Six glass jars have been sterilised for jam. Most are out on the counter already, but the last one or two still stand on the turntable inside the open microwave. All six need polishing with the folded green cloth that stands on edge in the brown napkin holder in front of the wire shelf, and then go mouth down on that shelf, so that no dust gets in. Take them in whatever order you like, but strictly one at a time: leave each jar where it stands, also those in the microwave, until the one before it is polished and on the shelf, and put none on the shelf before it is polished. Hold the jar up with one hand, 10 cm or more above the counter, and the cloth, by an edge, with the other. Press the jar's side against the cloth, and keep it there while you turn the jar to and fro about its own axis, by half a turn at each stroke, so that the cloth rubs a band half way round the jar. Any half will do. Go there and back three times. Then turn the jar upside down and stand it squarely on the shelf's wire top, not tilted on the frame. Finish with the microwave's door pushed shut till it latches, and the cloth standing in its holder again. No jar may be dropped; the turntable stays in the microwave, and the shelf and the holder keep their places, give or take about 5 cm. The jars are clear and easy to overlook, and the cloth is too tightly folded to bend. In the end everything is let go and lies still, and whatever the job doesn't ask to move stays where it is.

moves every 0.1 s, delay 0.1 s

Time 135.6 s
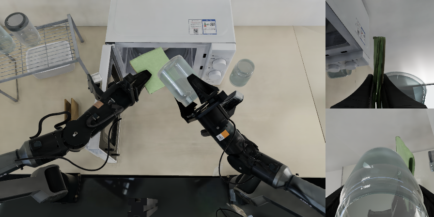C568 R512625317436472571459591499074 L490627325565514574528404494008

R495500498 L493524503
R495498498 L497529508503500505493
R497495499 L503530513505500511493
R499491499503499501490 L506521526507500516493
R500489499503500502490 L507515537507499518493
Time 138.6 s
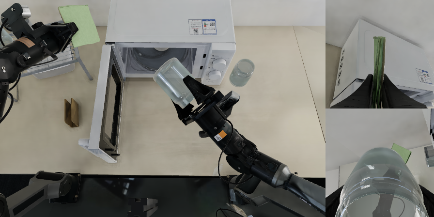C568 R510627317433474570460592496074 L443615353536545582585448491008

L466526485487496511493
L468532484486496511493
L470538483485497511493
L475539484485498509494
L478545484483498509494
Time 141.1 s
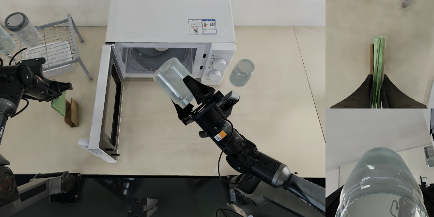C568 R510627317433474570460592496074 L410672332495597524599501517008

L504525495495500498493
L503523494495500498493
L503523494495500498493
L504525493495500498493
L504525493495500498493
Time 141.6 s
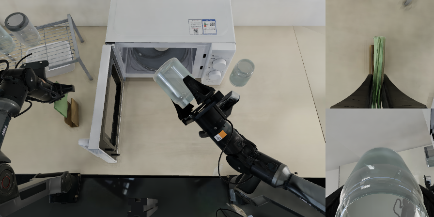C568 R510627317433474570460592496074 L410676333495597524599501517008

L504525493495500498493
L503523493495500498493
L503520493495500498493
L503518493495500498493
L503517492495500498493
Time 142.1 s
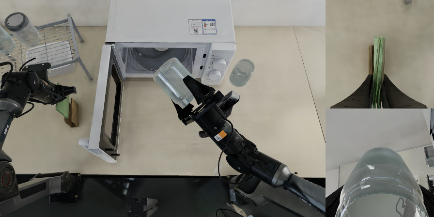C568 R510627317433474570460592496074 L410679333495597525599501517008

L503517492495500498493
L503517492495500498493
L503516492495500498493
L503513493496500498493
L502508496
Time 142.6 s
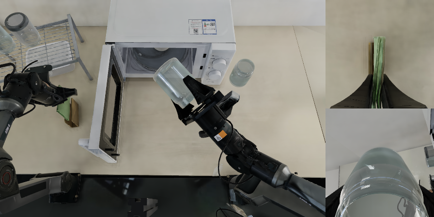C568 R510627317433474570460592496074 L410682332495597522599501517008

L502503499
hold
hold
hold
hold
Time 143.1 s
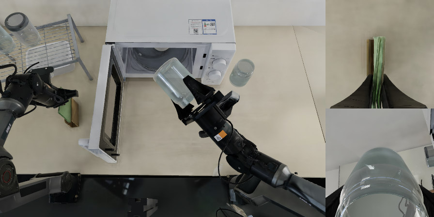C568 R510627317433474570460592496074 L411683331496598521599500517008

hold
L500511500
L500523500
L500530500
L500531500
L499524501
L499518501
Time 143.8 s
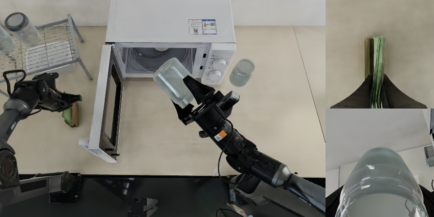C568 R510627317433474570460592496074 L411693331496598520599500516008

L500511501
L500507501
L500503500500500500529
L500502500500500500529
L500501499500500500521
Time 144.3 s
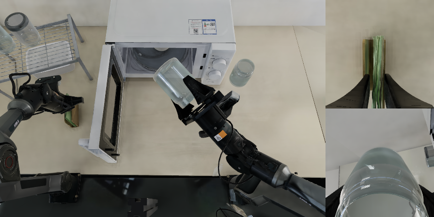C568 R510627317433474570460592496074 L411697331496598521599500516024

hold
hold
hold
hold
L500486499
L500471500
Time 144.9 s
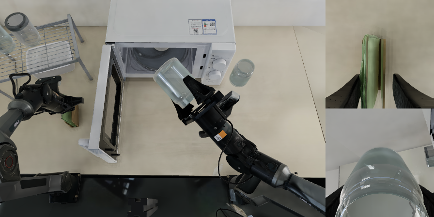C568 R510627317433474570460592496074 L411697331496598521599500516036

L501458500501499498500
L503451500504498497500
L509445500507496493540
L513440501511495490540
L520435502513495487540
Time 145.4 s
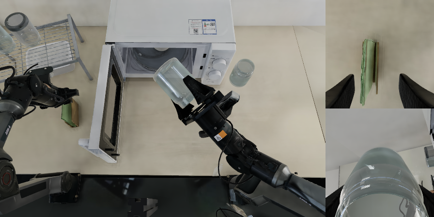C568 R510627317433474570460592496074 L412681332500597525598495519061

L525433502513495485529
L532435500513496483516
L536437499512497483505
L544442497511498482500
L550446496510500481500
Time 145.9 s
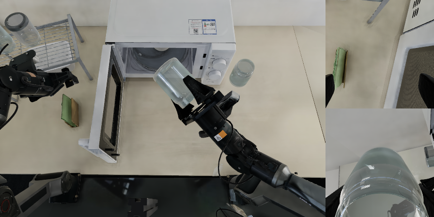C568 R510627317433474570460592496074 L423656334518588543593470522099

L556452493507502480500
L559456491505504480500
L554462488503504483500
L547467487501505485500
L542470487501505487500
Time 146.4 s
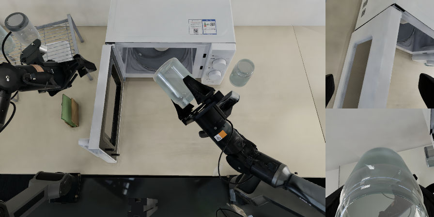C568 R510627317433474570460592496074 L444639333540577549583446517099

L528478490501504491500
L528479489499504491500
L532477488499505490500
L538475486498506488500
L528483490498504491500
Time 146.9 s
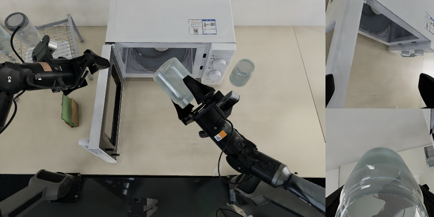C568 R510627317433474570460592496074 L458630329553571546575435513099

L529484490497505491500
L533482489496506491500
L539478487496507489500
L528483490497505491500
L528484490496506491500
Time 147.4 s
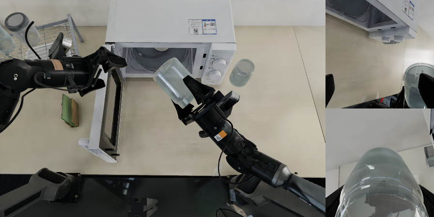C568 R510627317433474570460592496074 L470624325565565538567426512099

L533482490495506489500
L539479488495508488500
L542480487494508487500
L543482488493509486500
L537485491493507488500
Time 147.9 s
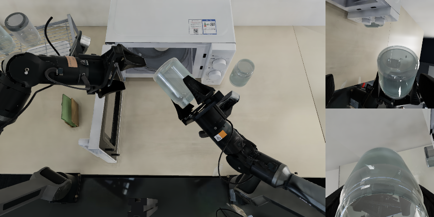C568 R510627317433474570460592496074 L484618320577558526557419512099

L535493496495505490500
L535500500497504493500
L534506503499502495500
L529509504
L520506503
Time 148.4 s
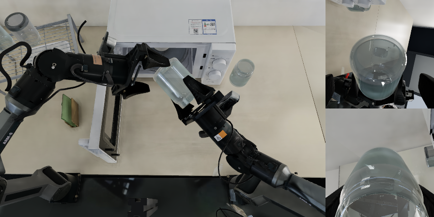C568 R510627317433474570460592496074 L498619320584551518549414515099

L516505502
L514505502
L514505502
L511505502
L509504502
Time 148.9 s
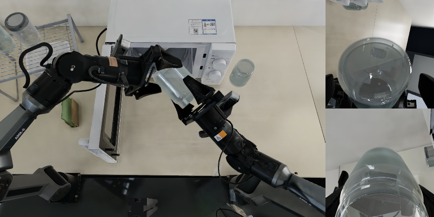C568 R510627317433474570460592496074 L505622321585550517548413515099

L508503501
L508503501
L508503501
L508503501
L505501500
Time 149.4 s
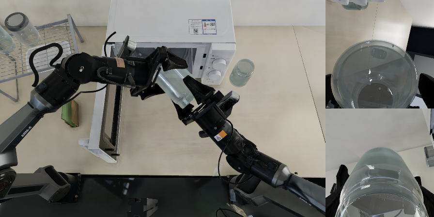C568 R510627317433474570460592496074 L508624321585550517548413515099

L503499500
L501498500
L501498500
L501498499
L501498499501500500492
L501498499501500500492
L501498500500500500495
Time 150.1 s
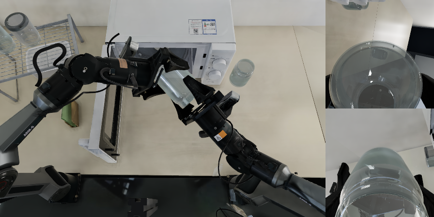C568 R510627317433474570460592496074 L509625322585550518548414515094

L500498500
hold
hold
L500500500500501500460
L500500500500501500460
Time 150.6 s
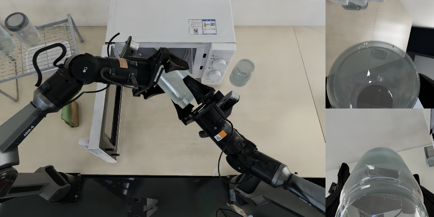C568 R510627317434474570460592496074 L509624322585550518548414515084

L500499500500500500460
L500499499500500500460
L500499499500500500460
L500499499500500500460
hold
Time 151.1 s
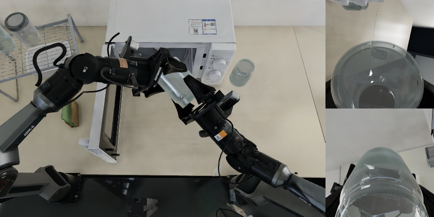C568 R510626317434474570460591496074 L509624322584550518548414515075

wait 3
R500501500500500500526
R500501500500500500526
R500501500500500500521
hold
L500498501
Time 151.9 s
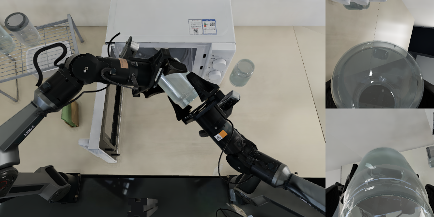C568 R511626317434473570459591497099 L509625321584551517549414515075

L500498501
hold
R509504489 L491495511
R519506479 L481492521
R520510484496501495500 L472491528504498503490
R517513495492503492500 L467492530507495506490
R510513500492503491500 L472494525506495506490
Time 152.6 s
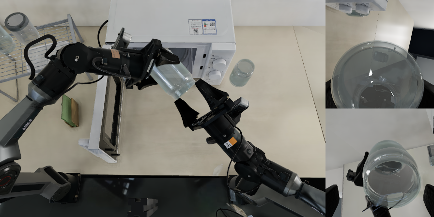C568 R516626312434473570460591497099 L503623328583552519550415514075

R508512505491503490500 L470496524507494508490
R509510507491504489500 L466497525507494509490
R509510508490504489500 L463497528508493510490
R507509505493503492500 L473498520506495508490
R508510505492503492500 L472499520506495508490
